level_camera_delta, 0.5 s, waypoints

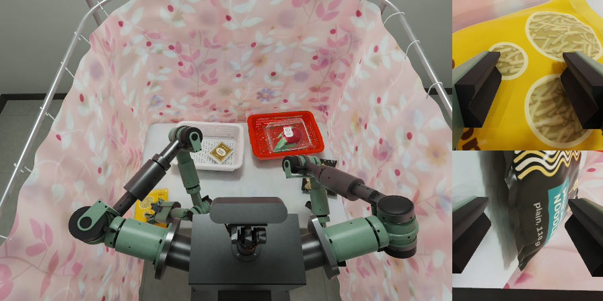R 406 1249 474, 30 51 81, 18 -86 48, 54. L -383 1254 406, -70 66 28, 36 -1 93, 44. Camera 1303, -2 87 50, 100 3 0

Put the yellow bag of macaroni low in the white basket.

R500500500499501501502 L505480477507500498501
